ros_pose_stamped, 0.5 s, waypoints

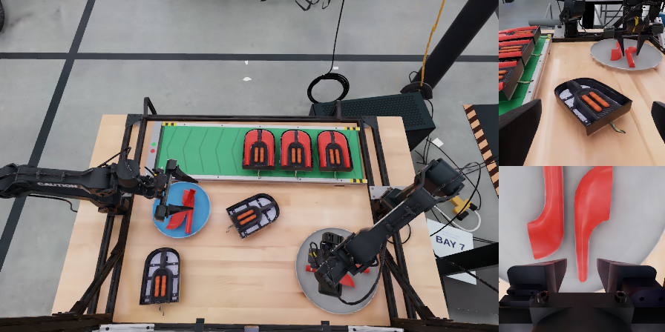R -199 -225 38, -9 18 -98, -97 19 13, 41. L -11 177 187, -9 -96 -27, -100 9 -1, 79. Camera -299 3 1034, 41 1 -91, 1 -100 0
right_pose: {position: {x: -0.1994, y: -0.2250, z: 0.0378}, orientation: {x: -0.631, y: 0.770, z: 0.098, w: 0.020}}
right_gripper: {position: 0.0411}
left_pose: {position: {x: -0.0111, y: 0.1773, z: 0.1870}, orientation: {x: 0.535, y: -0.591, z: 0.407, w: 0.445}}
left_gripper: {position: 0.0789}

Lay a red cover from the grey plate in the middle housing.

right_pose: {position: {x: -0.2010, y: -0.2235, z: 0.0260}, orientation: {x: -0.631, y: 0.770, z: 0.099, w: 0.021}}
right_gripper: {position: 0.0360}
left_pose: {position: {x: -0.0111, y: 0.1772, z: 0.1869}, orientation: {x: 0.536, y: -0.591, z: 0.407, w: 0.445}}
left_gripper: {position: 0.0798}
